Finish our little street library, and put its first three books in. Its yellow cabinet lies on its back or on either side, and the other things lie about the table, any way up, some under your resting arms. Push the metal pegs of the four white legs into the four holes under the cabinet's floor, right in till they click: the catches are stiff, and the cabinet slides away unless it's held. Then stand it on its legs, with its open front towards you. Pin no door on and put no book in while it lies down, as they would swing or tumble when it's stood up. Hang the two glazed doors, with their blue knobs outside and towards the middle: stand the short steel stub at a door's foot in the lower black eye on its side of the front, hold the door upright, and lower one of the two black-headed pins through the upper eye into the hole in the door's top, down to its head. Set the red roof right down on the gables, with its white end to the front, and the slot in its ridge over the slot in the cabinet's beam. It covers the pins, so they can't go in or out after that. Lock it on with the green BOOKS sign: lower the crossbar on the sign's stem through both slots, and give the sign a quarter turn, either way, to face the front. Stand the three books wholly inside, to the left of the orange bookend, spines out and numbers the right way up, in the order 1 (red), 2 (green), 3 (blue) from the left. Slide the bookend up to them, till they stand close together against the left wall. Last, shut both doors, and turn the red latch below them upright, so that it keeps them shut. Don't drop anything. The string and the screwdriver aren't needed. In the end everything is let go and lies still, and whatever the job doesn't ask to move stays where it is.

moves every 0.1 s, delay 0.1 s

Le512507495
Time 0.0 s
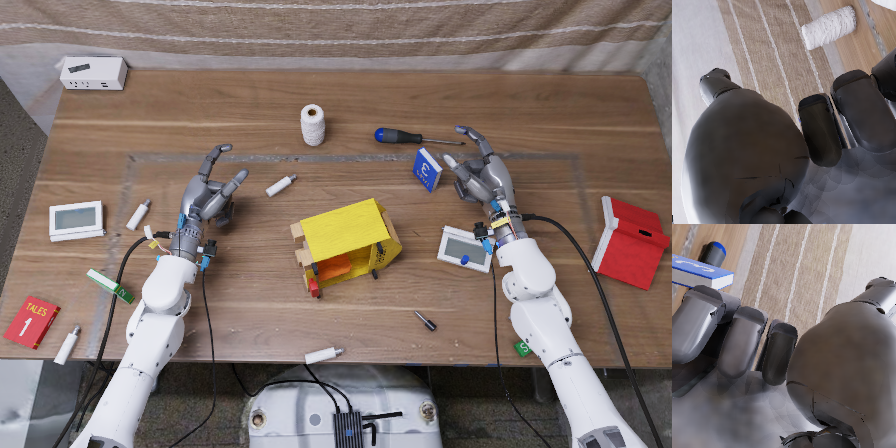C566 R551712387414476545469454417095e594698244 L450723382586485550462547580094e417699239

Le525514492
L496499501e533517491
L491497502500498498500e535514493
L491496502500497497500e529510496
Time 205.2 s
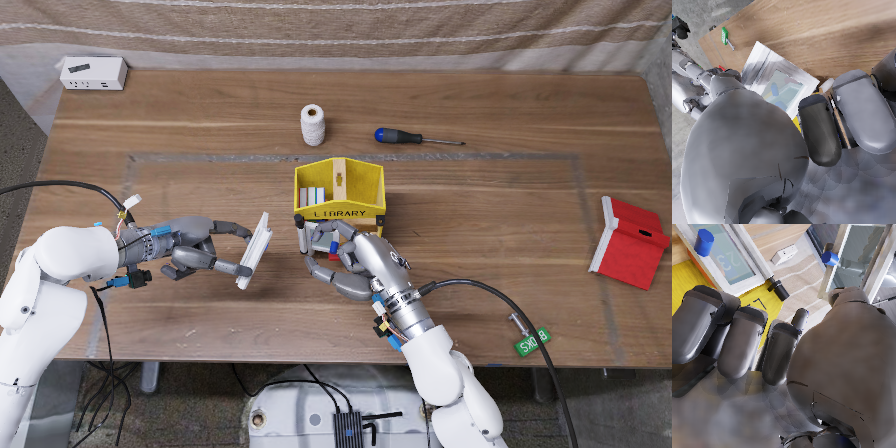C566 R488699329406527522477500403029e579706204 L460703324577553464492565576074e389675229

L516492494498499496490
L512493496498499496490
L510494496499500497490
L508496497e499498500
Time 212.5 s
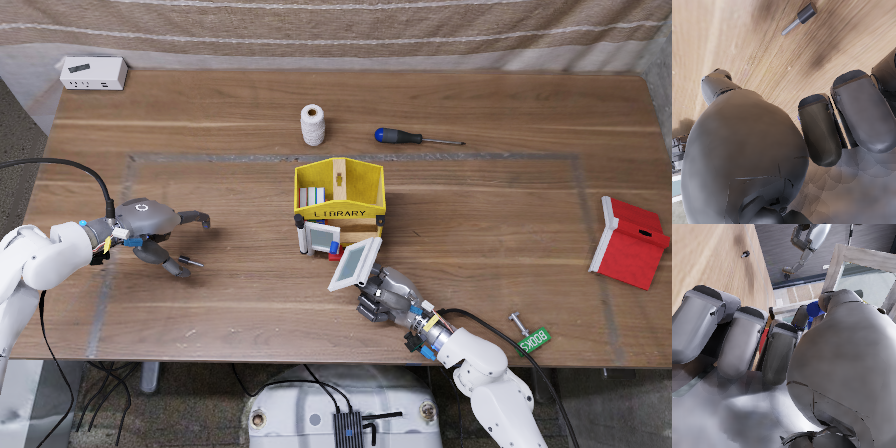C566 R502727328411456511531423444012e584705210 L424736343522597488522507597090e388673236

R501501502484500507491 L488524508508506505500
R502499503484502507491 L492522506506505503500
R501498502484503508491 L497516503504503501500
R501499502483503508491 L500512501
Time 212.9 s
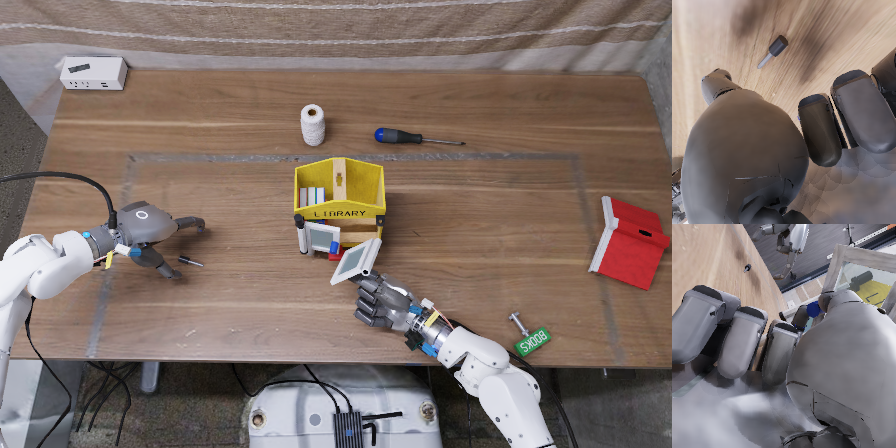C566 R502728329416451524539415463012e583705211 L419745345515599496528499596090e390674238

R502498502483503508491 L502506500
R502497502484503508491 L502503500
R502495502485504508491
R502494503485504508491
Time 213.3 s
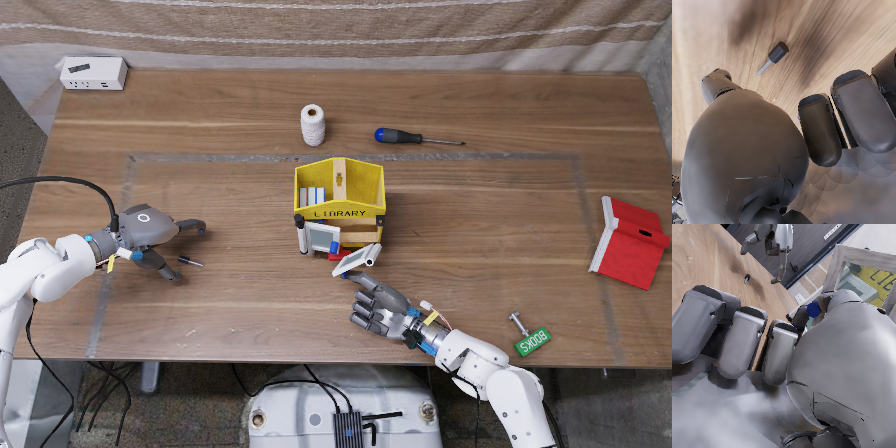C566 R502728329423450540547413483012e578706209 L420746345515599497529499596090e390675239

R503493503485504509491
R504492503485505510491
R504492504485505510491
R503492504485505510491
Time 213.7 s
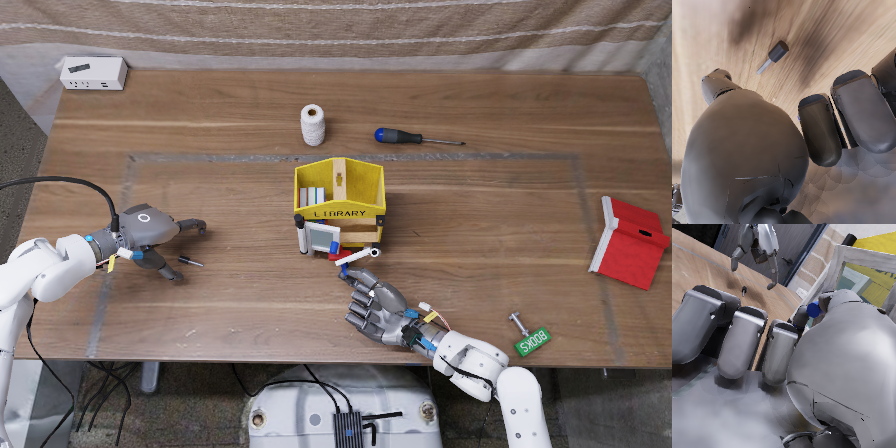C566 R502725330432452555558419500012e571707208 L420746345515599497529499596090e390675239

R503494508487504508491
R503496512489504507491e492502508
R503498514493503505491e499502510
R501501512497501502491
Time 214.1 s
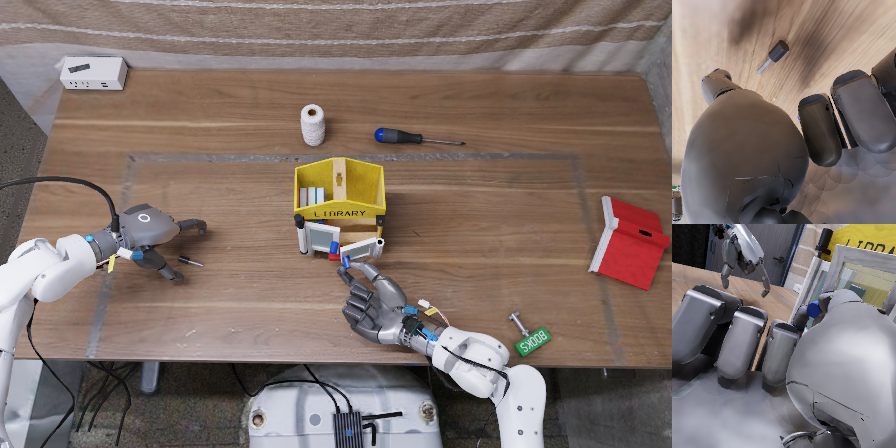C566 R502723333440455566566426510012e565708210 L420746345515599497529499596090e390675239

R500501510
R501500509499501501491
R500500508
R500501508
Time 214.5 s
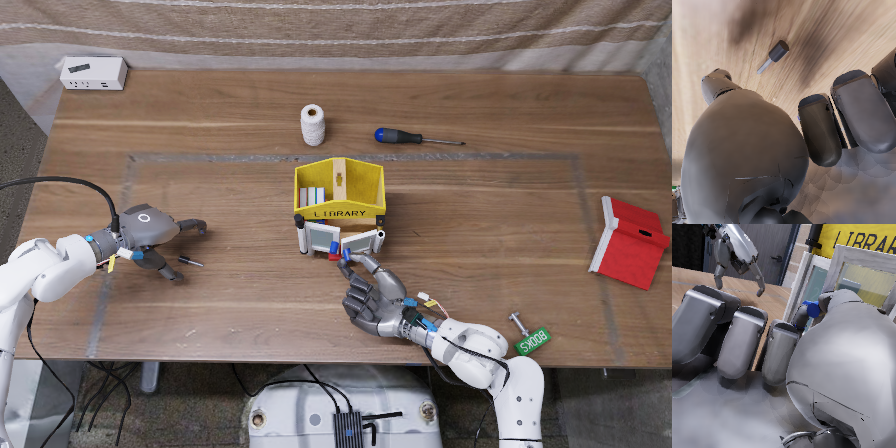C566 R502724337440456567567427511012e565708213 L420746345515599497529499596090e390675239

R500500507
R500500505
R500499502
hold
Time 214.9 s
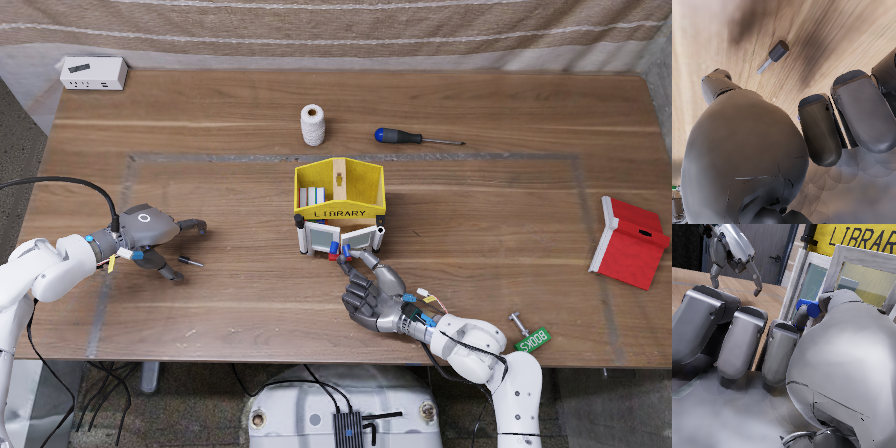C566 R502724338441456567567427511012e565709214 L420746345515599497529499596091e390675239

hold
R501501501
R501503502
R500503501
hold
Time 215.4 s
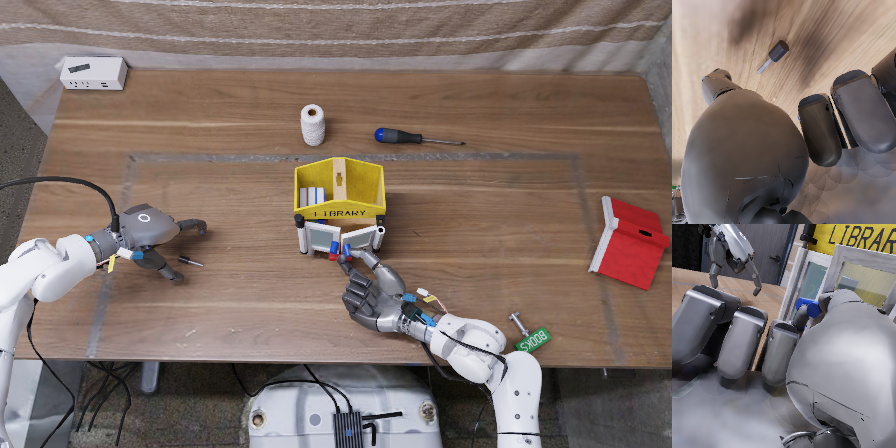C566 R502725339441455567567427511012e565709214 L420746345515599497529499596091e390675239

hold
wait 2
R500501500
R500502499500499500491
R501504499
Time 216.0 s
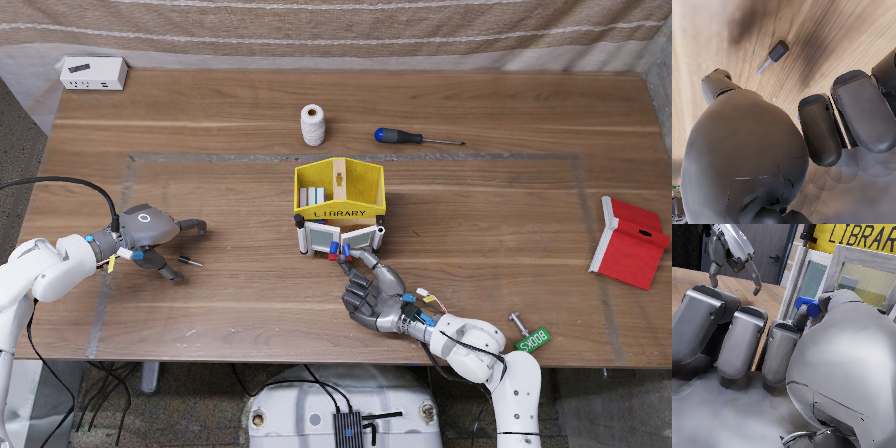C566 R502725338441455567567427511012e565709215 L420746345515599497529499596091e390675239

R500505499
R500503500498499500491
R499502501495499500491
R500499504494500499491
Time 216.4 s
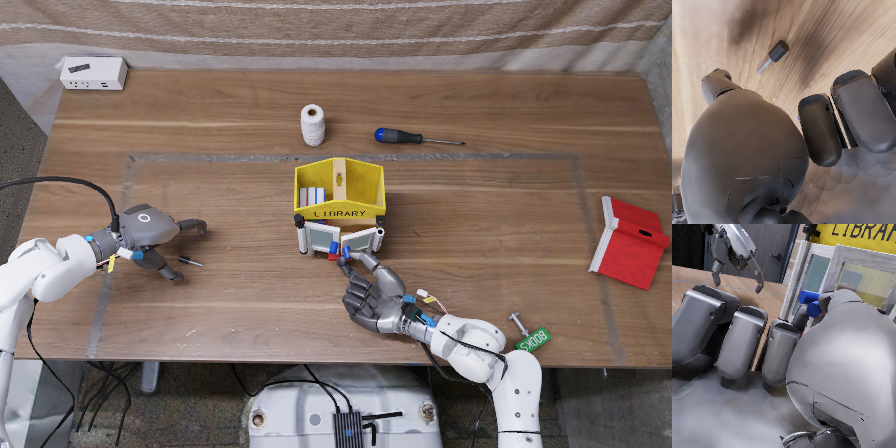C566 R502727338440458568567427514012e565709216 L420746345515599497529499596091e390675239

R501499505493500499491
R502499504493500500491
R502499504494501500491
R501500503497501499491
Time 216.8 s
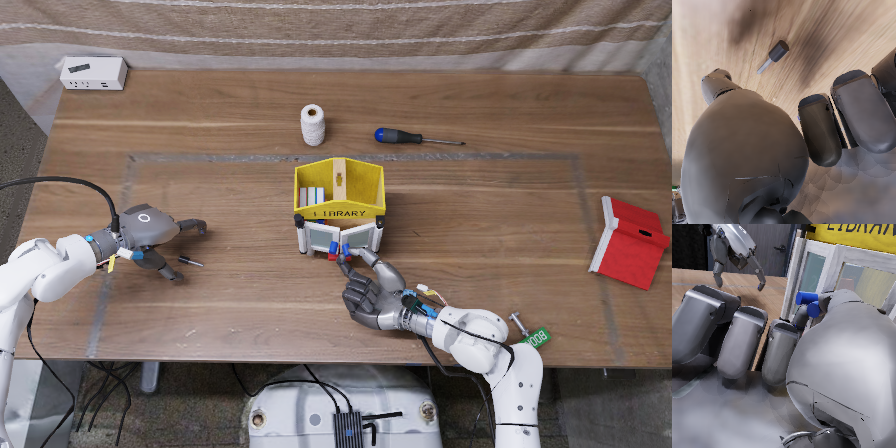C566 R502726340440465572567429521012e564709217 L420746345515599497529499596091e390675239

Re504500501
Re505500500
hold
hold
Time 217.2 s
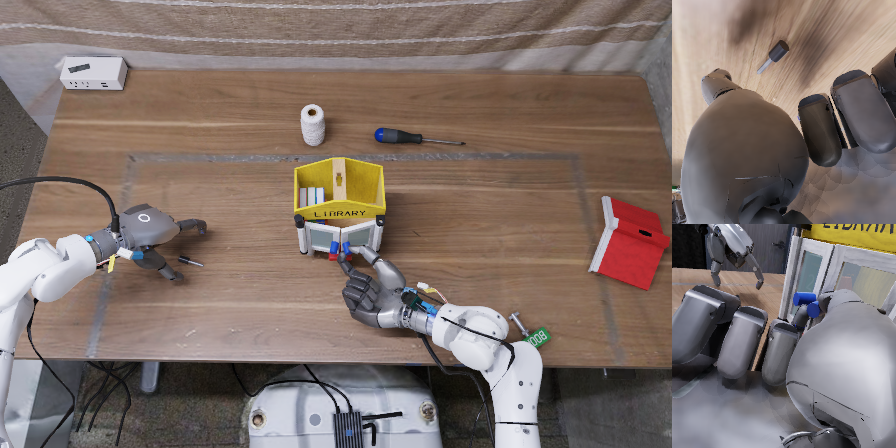C566 R502726340440466572566428521012e565709218 L420746345515599497529499596091e390675239

hold
L499498500500500501460
L499496500500500501460
L499498500500500501463
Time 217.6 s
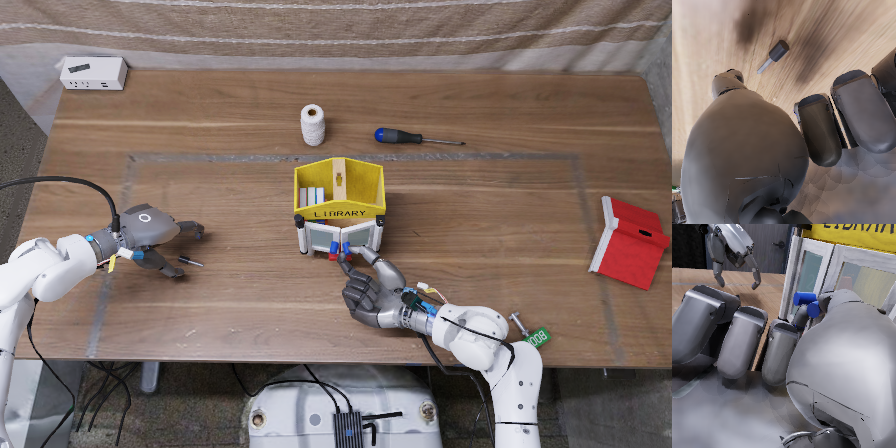C566 R502726340440466572566428521012e565709218 L420746345515599496529499596050e390675239

L498502500500500501483
L498503500500500500493
hold
hold
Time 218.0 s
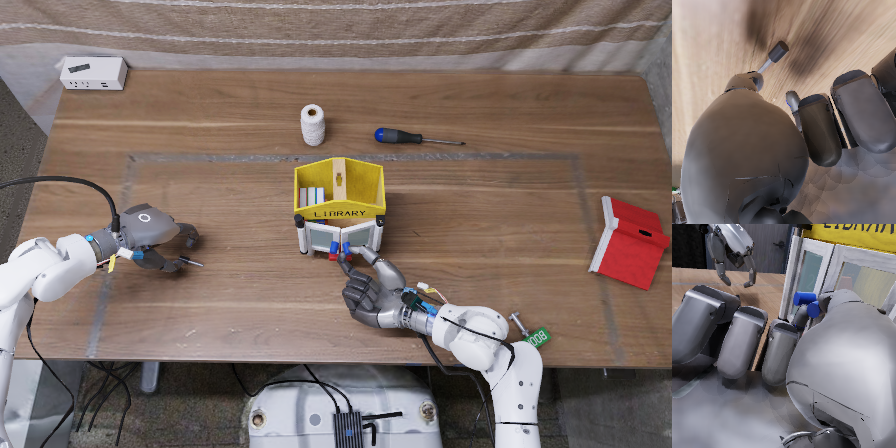C566 R502726340440466572566428521012e565709218 L420746345515599497529499596031e390675239

hold
hold
L496509501500498500500
L493516502500496500500
L492518502499496500500
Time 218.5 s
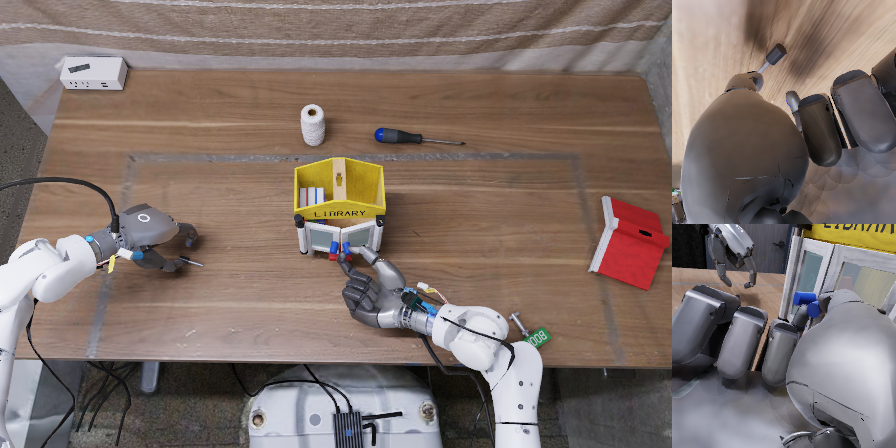C566 R502726340440466572566428521012e565709218 L418749346515599498527498596031e391675239

L495513500
L498510501
L499508501501499500500
L500509500
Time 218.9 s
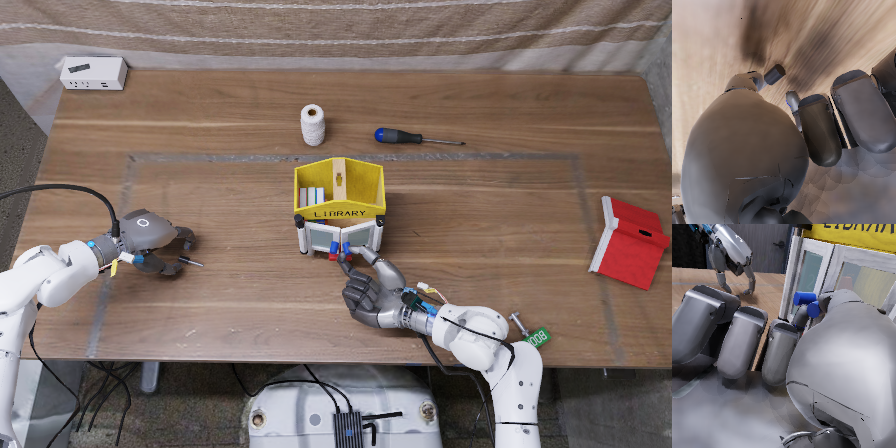C566 R502726340440466572566428521012e565709218 L417753347514599498525499597031e392677240

L499509499
L500508499
L500507500
L501506500
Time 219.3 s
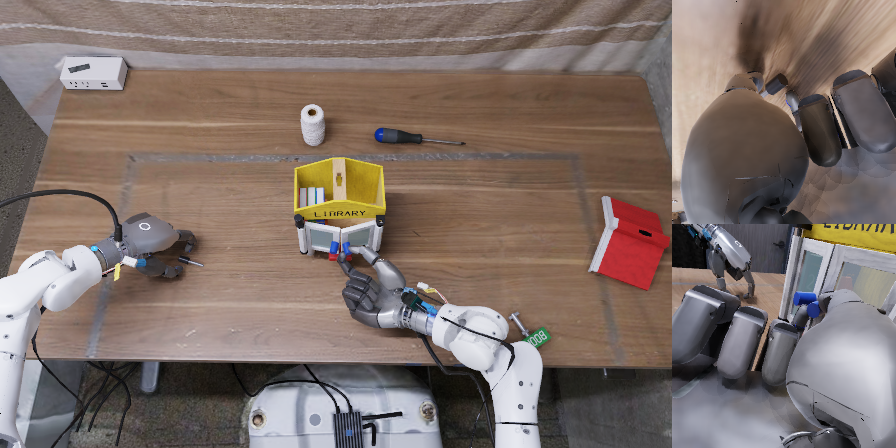C566 R502726340440466572566428521012e565709218 L417757346514599498524499597031e392678240

L500505500
L500503500
hold
hold
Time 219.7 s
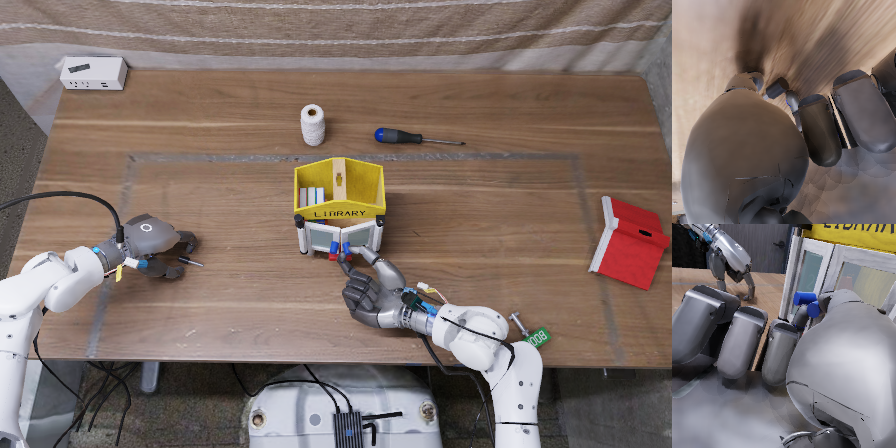C566 R502726340440466572566428521012e565709218 L417758346515599498524498597031e393678240

hold
L500501500499499500468
L500501500499499500468
L500500500500500500491
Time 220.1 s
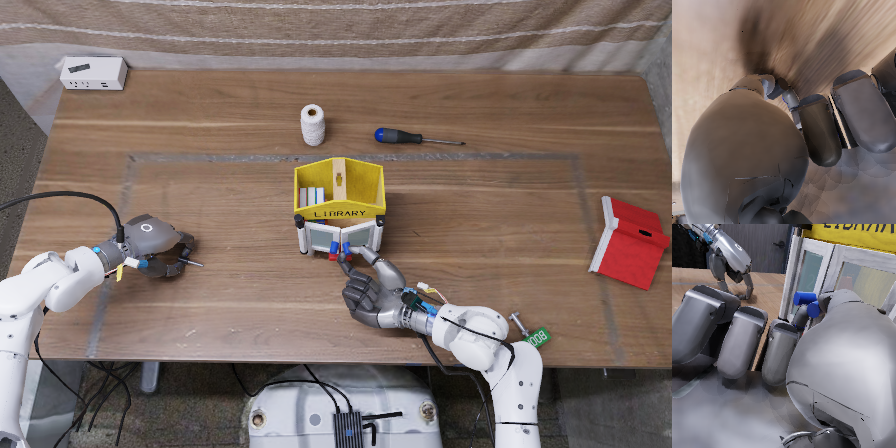C566 R502726340440466572566428521012e565709218 L417758346515599497524499597011e393678240

L500499500500500500491
L500499500500500500491
hold
hold
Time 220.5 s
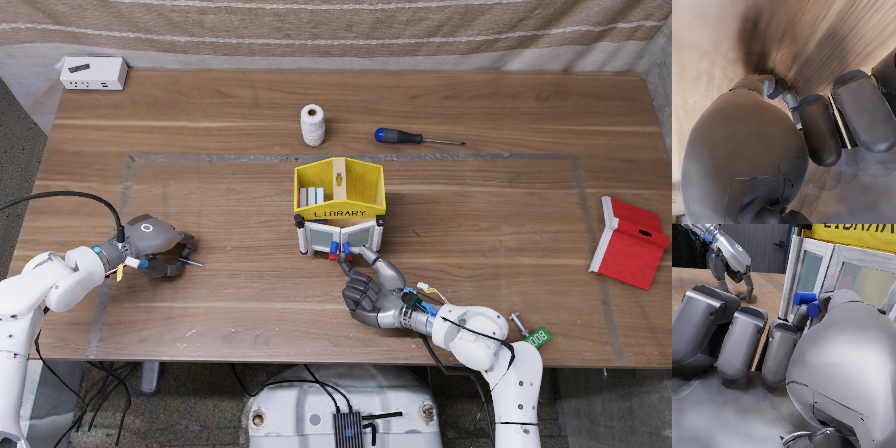C566 R502726340440466572566428521012e565709218 L417758346515599497524499597011e393678240

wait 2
L503487498501501501491
L508474497503502502491
L516468495507505505491
L523471491509508507491
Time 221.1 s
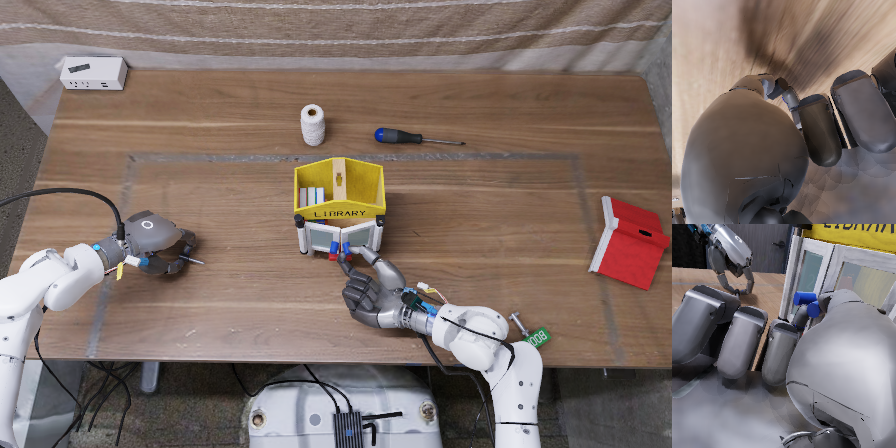C566 R502726340440466572566428521012e565709218 L420750346511599502526496596011e391676235

L533474485510510508491
L538475484512511509491
L541475483513512510491
L541476482513512510491
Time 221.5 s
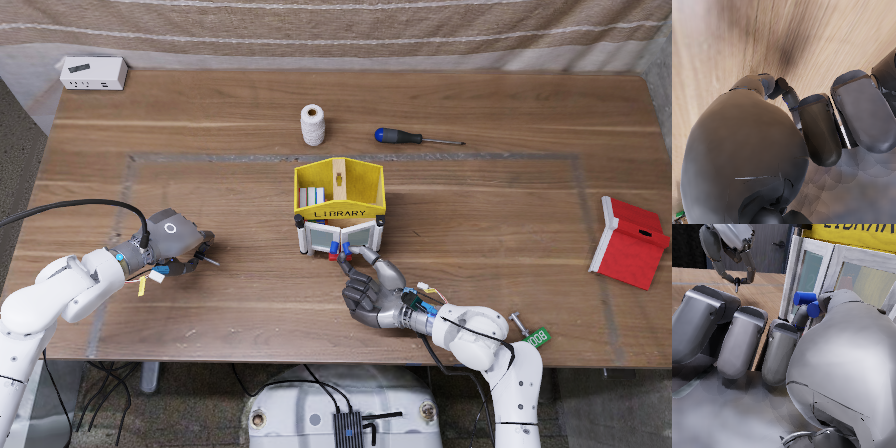C566 R502726340440466572566428521012e565709218 L433740341498599516541486590011e388674226

L542475483513512509491
L542475484513512509491e500502486
L542476487513512509491e502504491
L542476489513512508491
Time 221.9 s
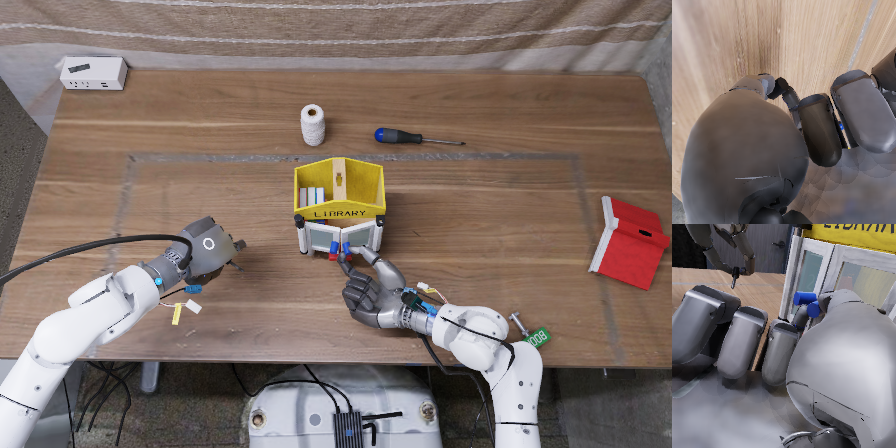C566 R502726340440466572566428521012e565709218 L449731336488593535558478578011e387673221

L540477492512511508491
L538480493511510508491
L528485496508508505491
L528485497508508505491
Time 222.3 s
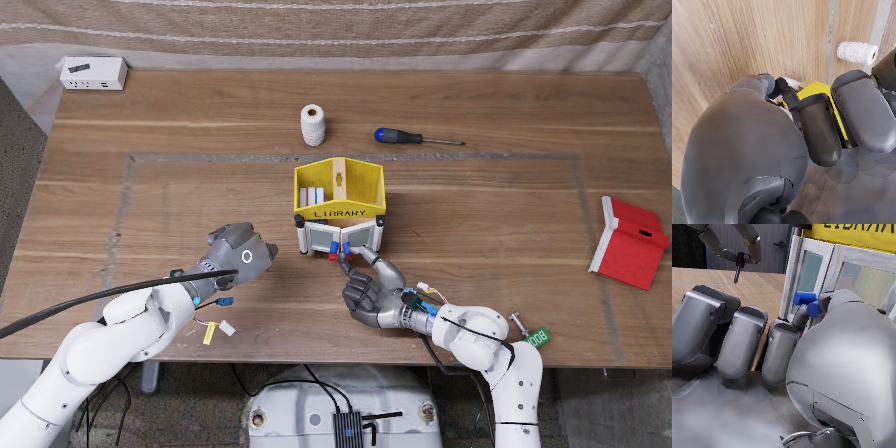C566 R502726340440466572566428521012e565709218 L462723334484585550570474566011e387674221

L530483498510509508491
L529485497507508506491
L529484497507508505491
L530482499510509507491
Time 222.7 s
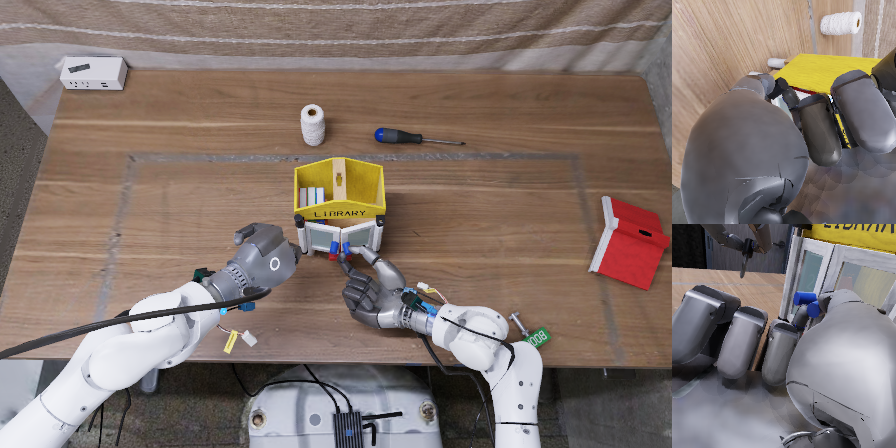C566 R502726340440466572566428521012e565709218 L471718335480577561579476556011e388675225

L528485497508508505491
L529485498508508505491
L531483501510509507491
L529485499508508505491
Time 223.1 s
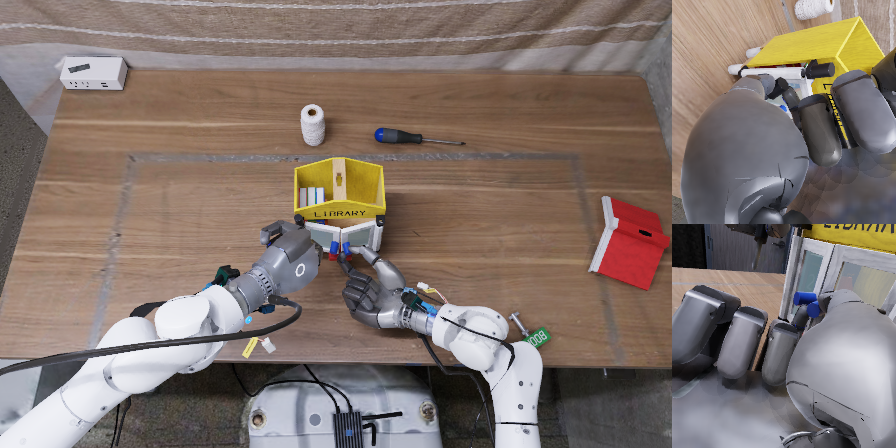C566 R502726340440466572566428521012e565709218 L482712335481566573587478543011e391678231

L529485501508508506491
L531484504510509508491
L528485503508508505491
L529486504508508505491
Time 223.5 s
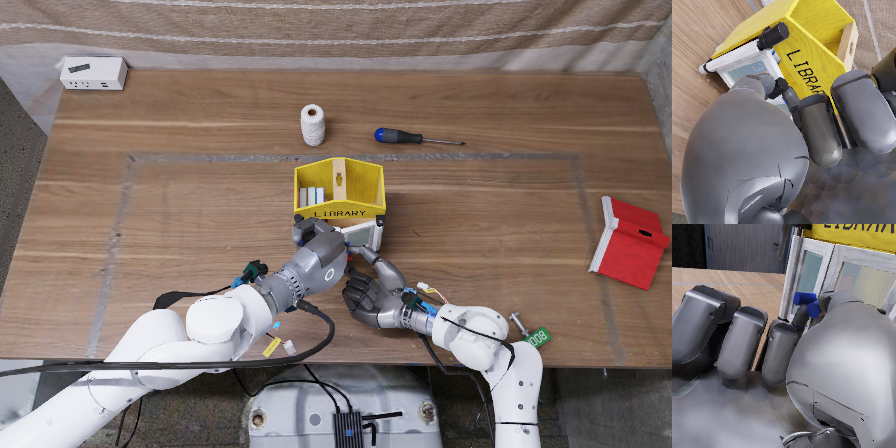C566 R502726340440466572566428521012e565709218 L492706336483555581593482532011e395681240

L531484506510509507491
L529486503508508505491
L529486504508508506491
L530485505509509507491
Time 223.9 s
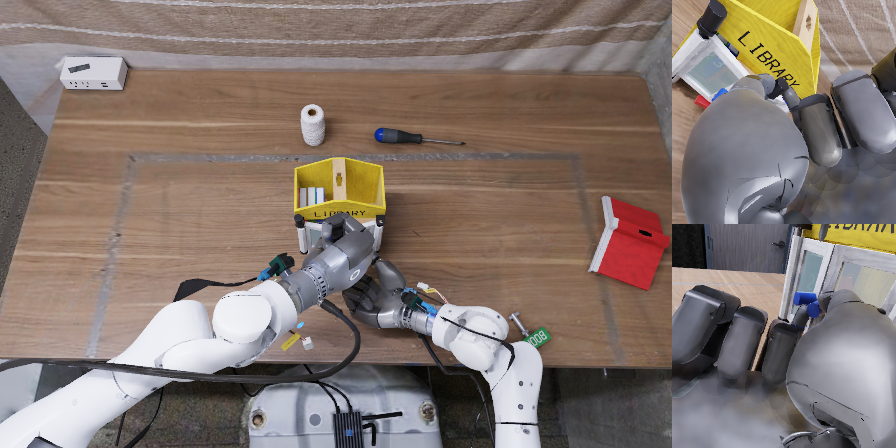C566 R502726340440466572566428521012e565709218 L502701339486543589597488520011e400683248

L528486504508508506491
L523490505506507505491
L520493506505506505491
L517493507505505504491
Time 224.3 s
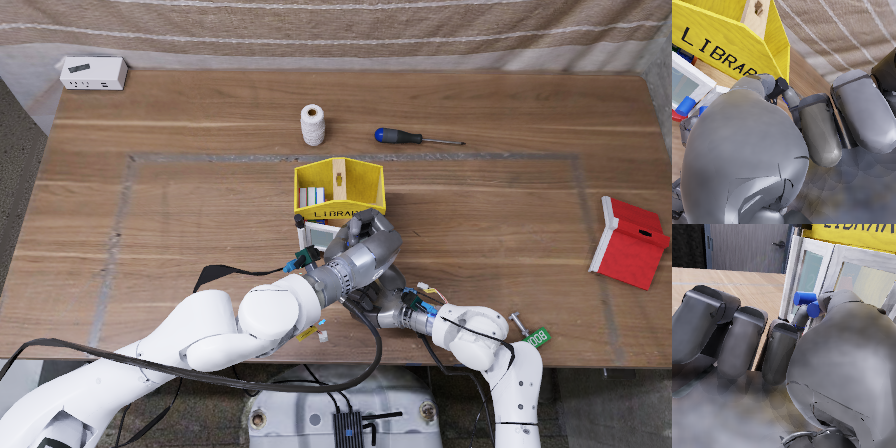C566 R502726340440466572566428521012e565709218 L511697342492534594599495510011e405683256

L514495505504504503491
L511498504503503502491
L509499504503503502491
L508500505502503502491
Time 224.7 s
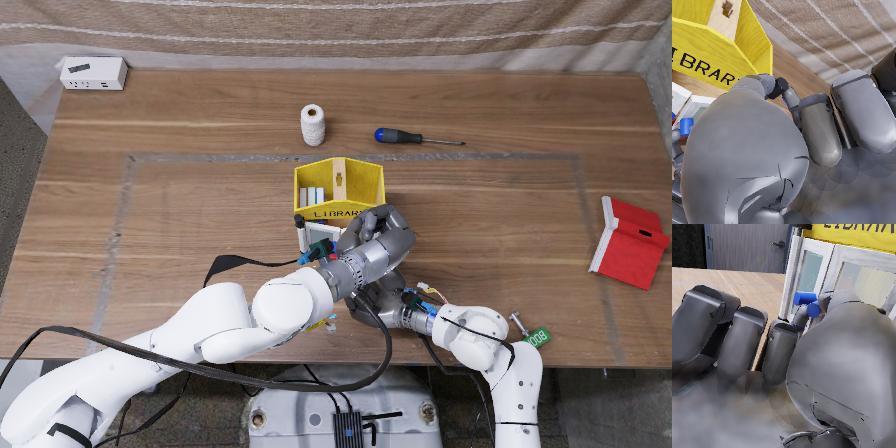C566 R502726340440466572566428521012e565709218 L515696344495529596600499505011e407682260

L508500505502502502491
L505500504
L504502503
L502504505
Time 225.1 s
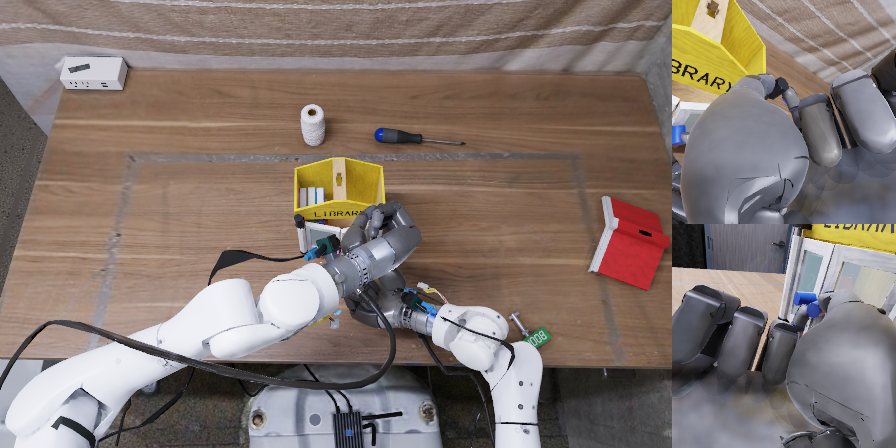C566 R502726340440466572566428521012e565709218 L517696345496527596600500504011e408682262

L501502504
hold
hold
hold
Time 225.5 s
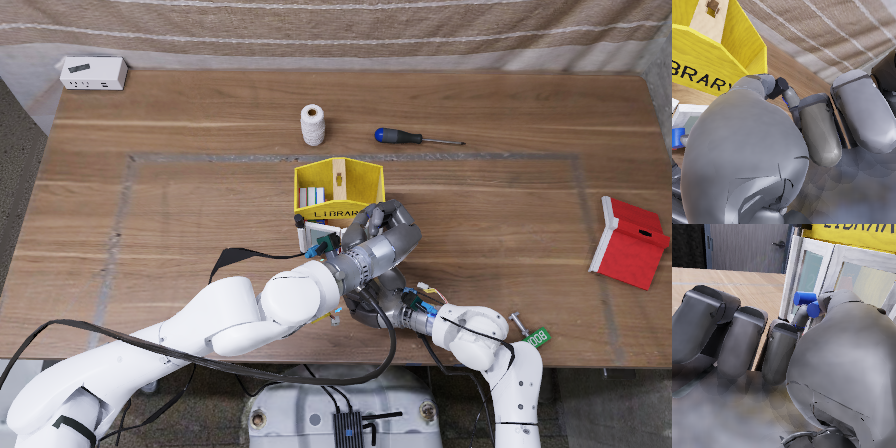C566 R502726340440466572566428521012e565709218 L517696346496527596600500504011e408682262

L502501500501500497491
L502502499502500495491
L500506498
L499506497
L499502499
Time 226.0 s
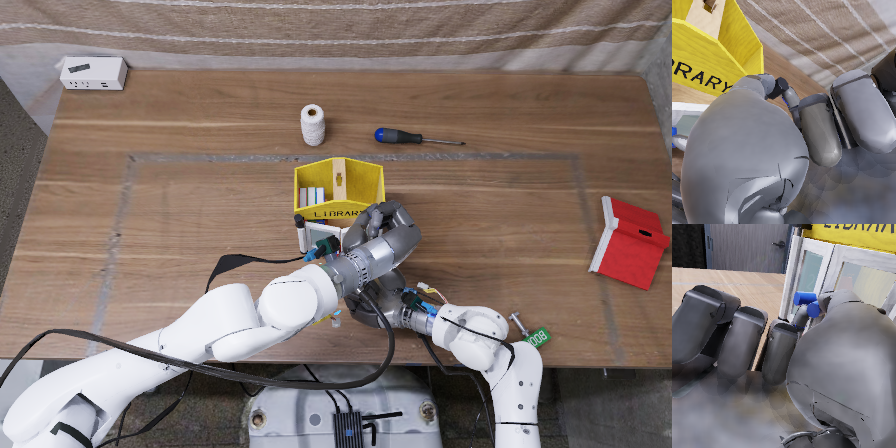C566 R502726340440466572566428521012e565709218 L517697346498525597600496504011e407683260

hold
hold
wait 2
L499502500
L499504499
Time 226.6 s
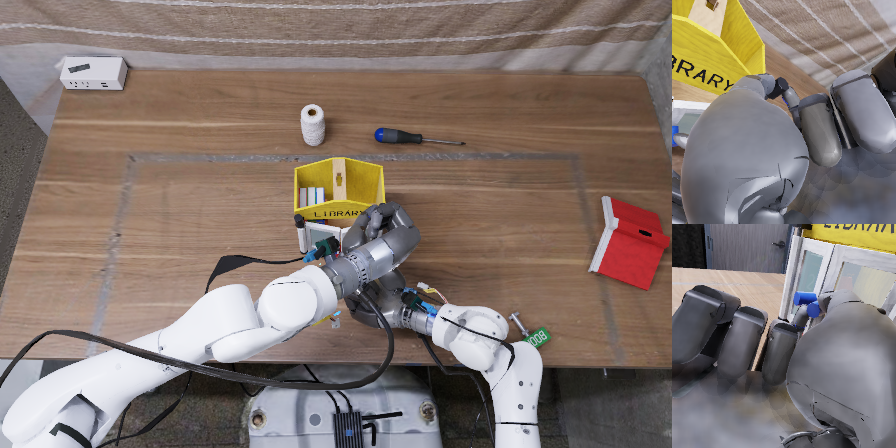C566 R502726340440466572566428521012e565709218 L517697346497525597600496504011e407683259

L499507499
L500509499
L500508500
L500508500
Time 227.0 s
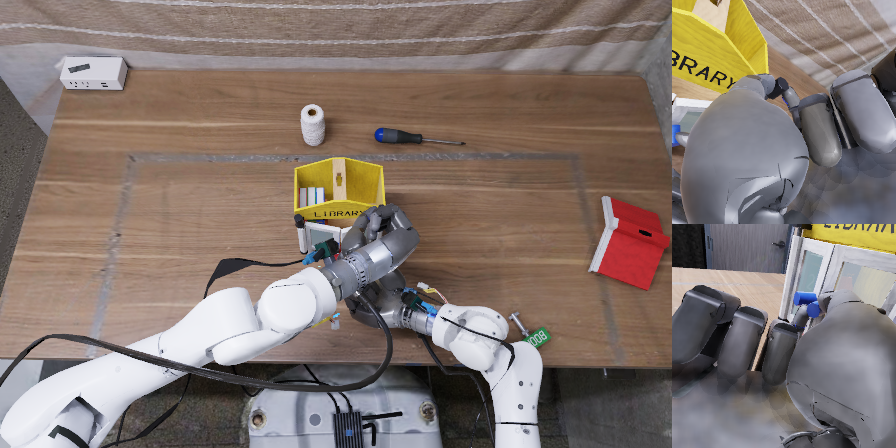C566 R502726340440466572566428521012e565709218 L517699346498525597600496504011e407683258

L500508500
L499507499
L499508499
L500508500
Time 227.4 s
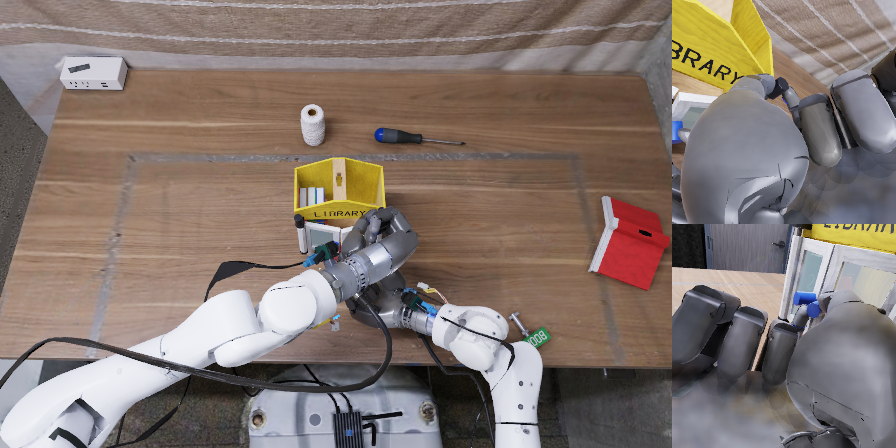C566 R502726340440466572566428521012e565709218 L517701346498525597600496504011e407684258

L500508500
L500508500
L499509500
L499509500
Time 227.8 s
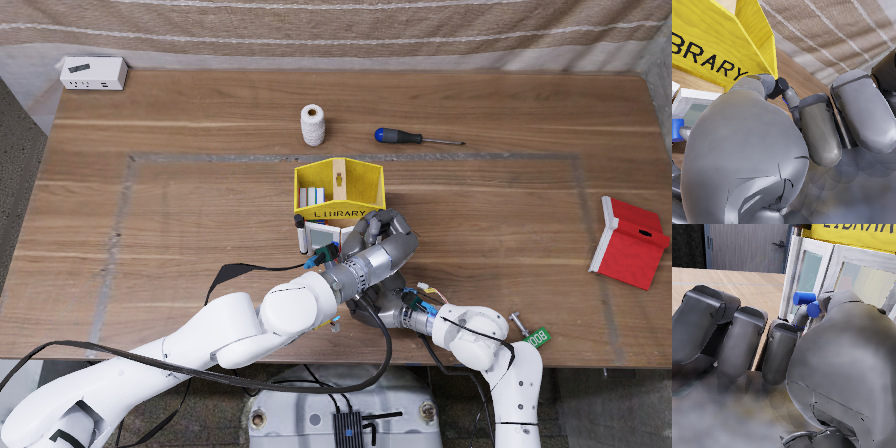C566 R502726340440466572566428521012e565709218 L517702346498524597600495503011e407684257

L499510500
L500500500500500500491
hold
hold
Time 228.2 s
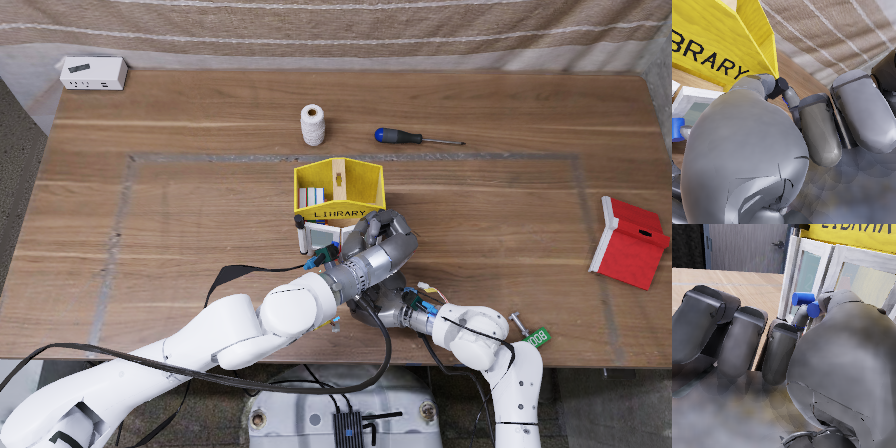C566 R503726340440466572566428521012e565709218 L517703346498524597600495503011e407684257

hold
hold
L500500501500500500518
L500500501500500500518
L500500501500500500512
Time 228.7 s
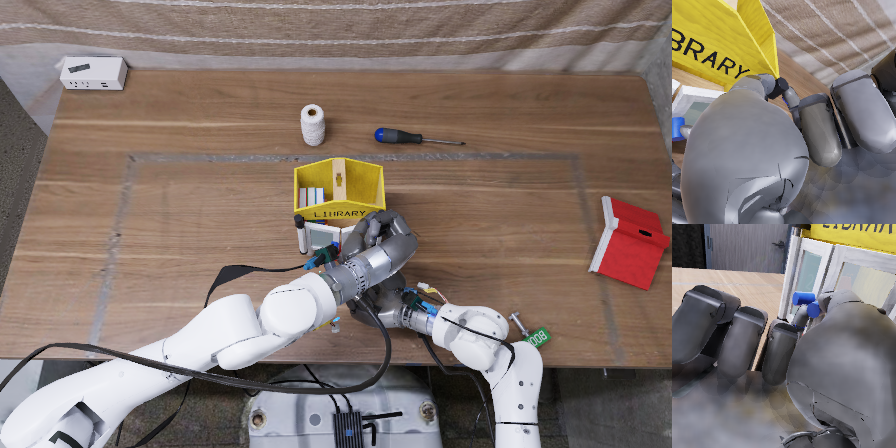C566 R502726340440466572566428521012e565709218 L517703346498524597600495503022e407684257

hold
hold
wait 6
R500499500500500501519
R500500500500500501519
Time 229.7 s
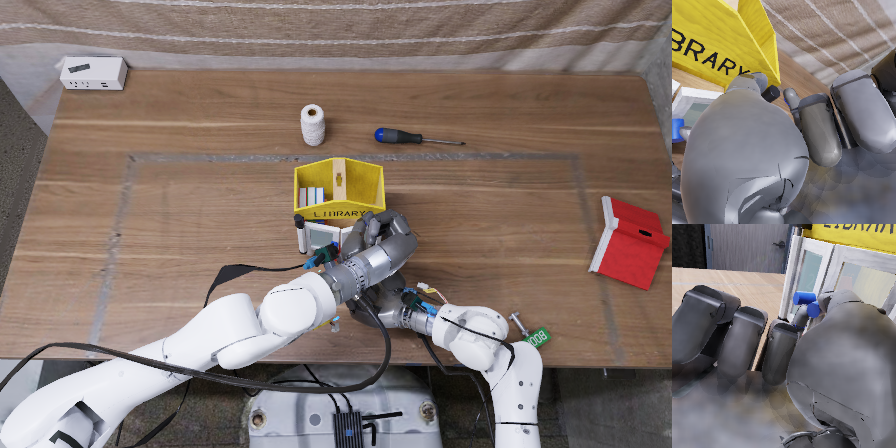C566 R502726340440466572566428521012e565709218 L517703346498524597600495503023e407684257

R500500500500500500514
hold
hold
hold
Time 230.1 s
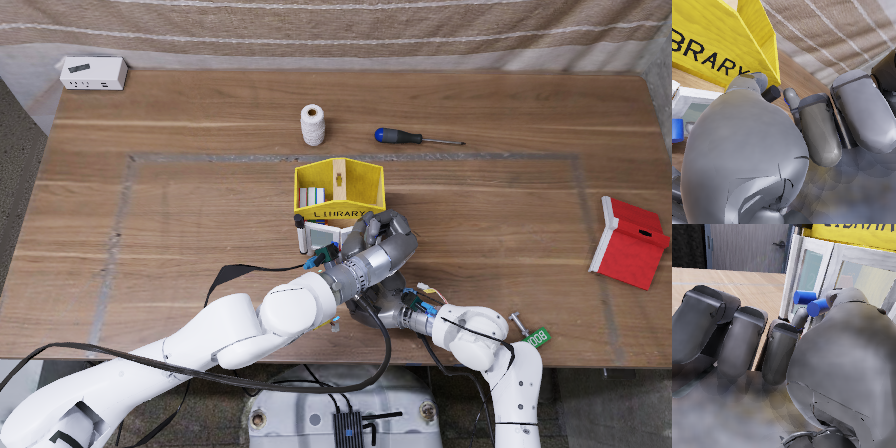C566 R502726340440466572566428521025e565709217 L517703346498524597600495503023e406684256

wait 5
R510504491501500499513 L498495487
R519509482501500498513 L495491475500499499500
R527513483502500494507 L487485473498496497500
R528510488504501491500 L479482477497494496500
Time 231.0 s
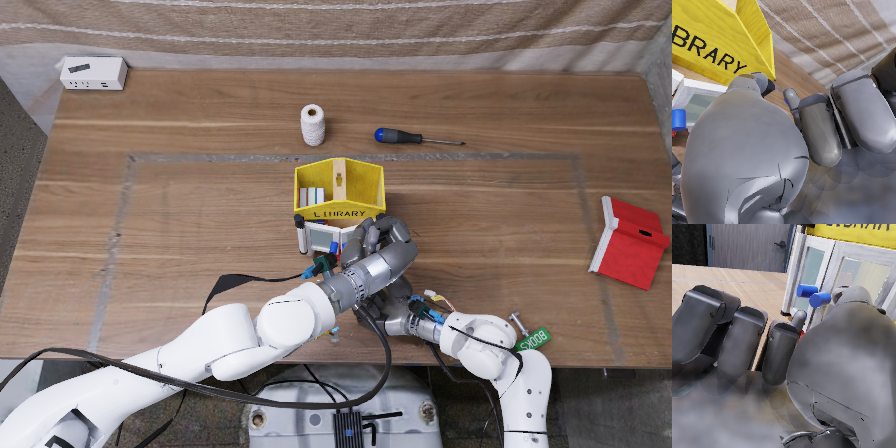C566 R508729335438466571564426520037e568708214 L516700339496526596600493506023e404684254

R518504495503501494500 L483485489499495497500
R516501498503500493500 L480485495499495497500
R518501501505500490500 L474483496497493495500
R523500504506501489500 L469476498498491494500
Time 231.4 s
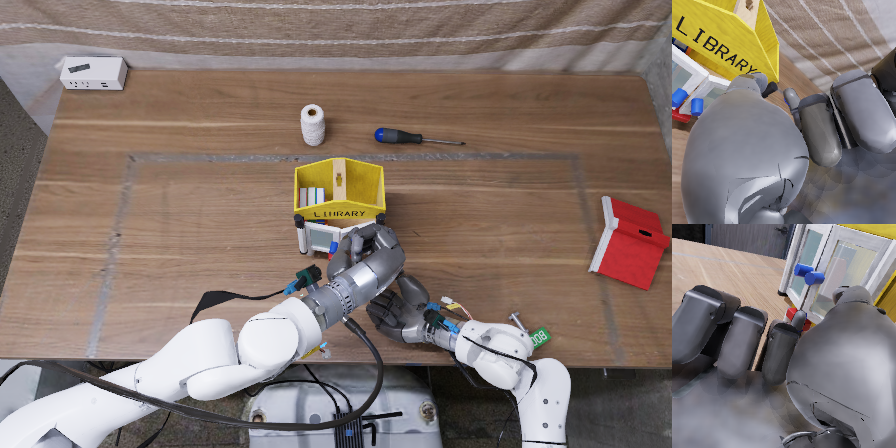C566 R516730335435469569555417515037e573707211 L508693335491530595598487514023e400683249

R521500503506500489500e517496497 L469476498498491494500
R522500504506500489500e518496497 L468476498498491495500
R522501504506501488500 L467475499498491495500
R514500503504501493500 L478483500499494497500
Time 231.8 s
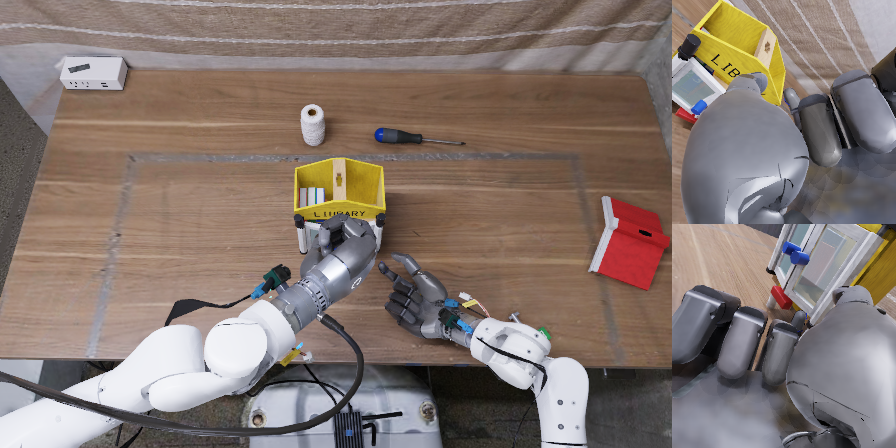C566 R524731336431474567541409507037e578706210 L496684333482536592594479526023e394678243

R515499503505500493500 L476485500499493496500
R520500504506499489500 L471486497497492494500
R522500504506500489500 L467484499498491495500
R521499504508499489500 L465493499497490495500
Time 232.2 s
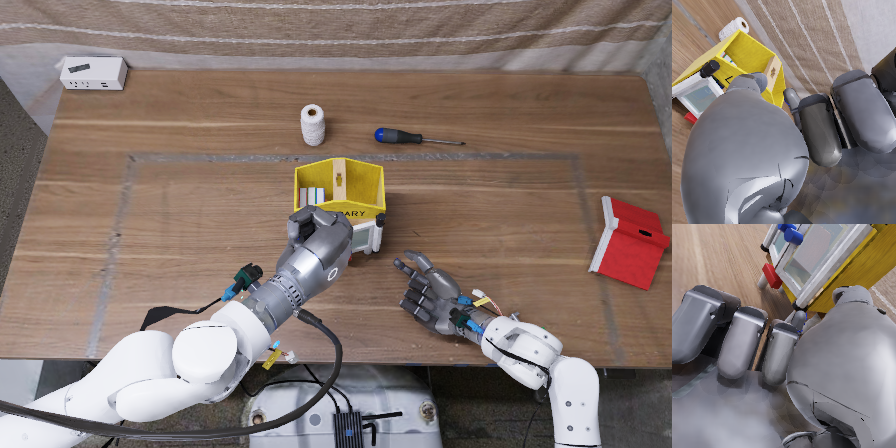C566 R531730338427477565529404499037e583705210 L487679332476540588589473536023e389674236

R523501504509498487500 L463502497496489493500
R520500504507499489500 L469507497497491495500
R517499503506498491500 L472516495497493496500
R517500503507497491500 L472522495496493495500
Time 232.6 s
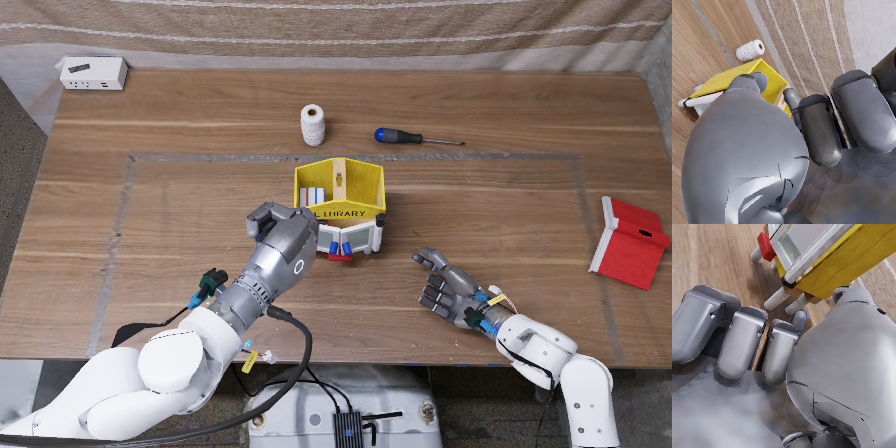C566 R538731340422481560515402489037e589702209 L475679332470545584582467547023e386671224

R520501504507498489500 L469529495494491494500
R519501503507498490500 L469530496495491494500
R518500503508497490500 L470530495495492494500
R519501503507498490500 L471532494495492494500
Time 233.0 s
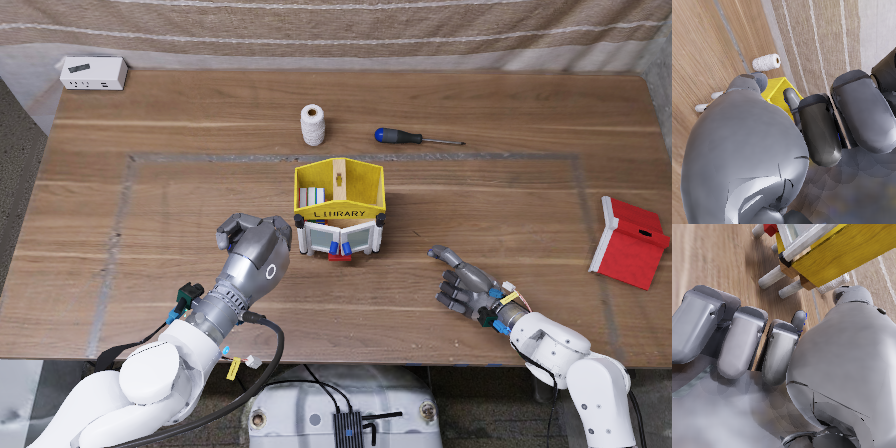C566 R545730342418486555501403477037e595699209 L464689330465552578573463557023e387673210

R512502502504499494500 L480521496496494496500
R511502501504498493500 L480521495496494496500
R515502502506497491500 L475521497497493495500
R518503503507496490500 L469528495495491494500
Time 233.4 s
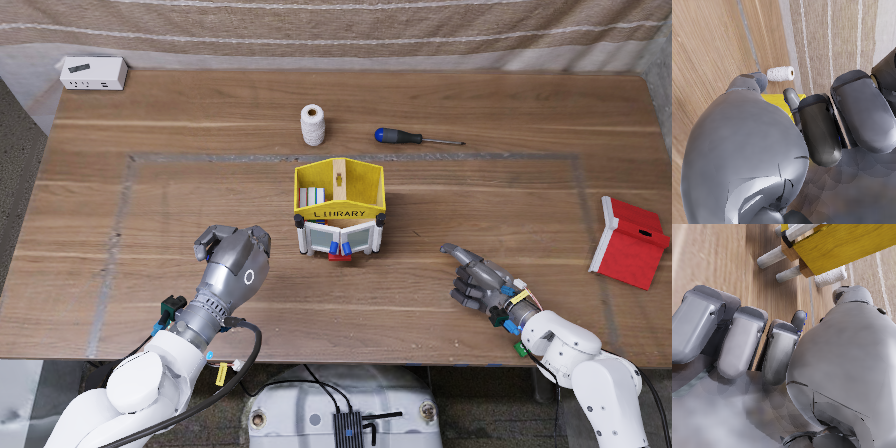C566 R551730343415491551491405469037e600697209 L455696329462557573565460565023e390675200

R511504501503498494500 L480519496496494496500
R512503502503498493500 L479514496497494496500
R515502503505496491500 L473513496496492494500
R518501504506495490500 L467517496495491493500
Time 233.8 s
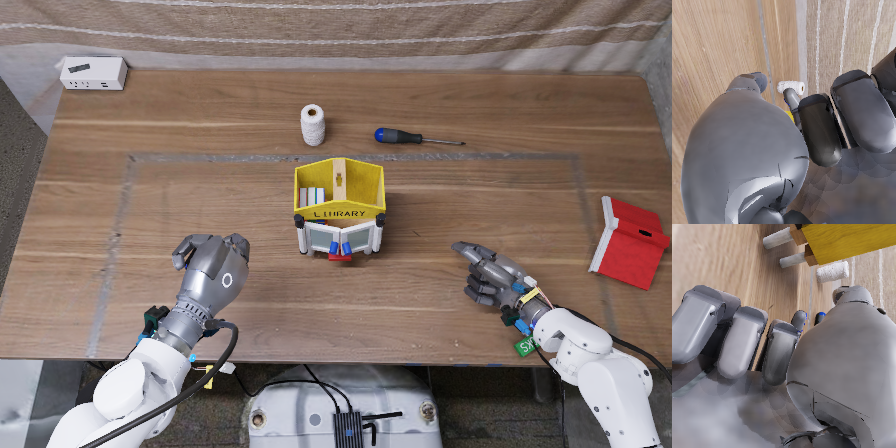C566 R556731344412497547482409461037e605693209 L446703327460564566555459573023e393676193

R518503502506495490500 L465512497496490493500
R519504502506494489500 L462508496496489493500
R517504502505495490500 L464505496496490494500
R518503503505495489500 L463504496495490494500
